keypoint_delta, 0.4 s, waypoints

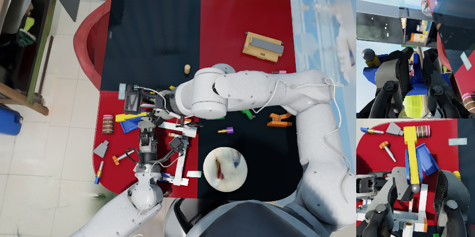R -102 658 177, -70 71 3, 6 1 100, 47. L -101 751 165, -2 8 100, 20 98 -8, 10. Camera 994, 0 97 22, 100 0 0

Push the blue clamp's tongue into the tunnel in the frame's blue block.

R501500501499500505499499496 L500497507508478503515498500
